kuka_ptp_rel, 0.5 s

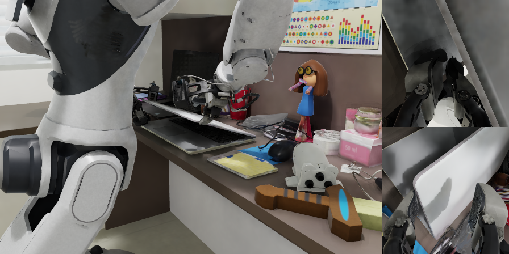R joints 52 -37 -84 -134 -105 4 -16, 222 -109 119, -3 75 -67, 26 65 72, 61. L joints 136 -40 -100 -125 9 -12 -45, 183 207 27, 23 -70 -68, -20 -72 67, 0. Camera -280 -885 337, 50 82 -27, 86 -52 0

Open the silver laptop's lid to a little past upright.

R: PTP_REL {A1 5.86, A2 2.91, A3 -0.11, A4 3.70, A5 13.04, A6 -3.59, A7 -10.47}
R: GRIP(48.7)
L: PTP_REL {A1 -0.55, A2 -0.05, A3 0.56, A4 1.16, A5 0.22, A6 -0.84, A7 0.19}
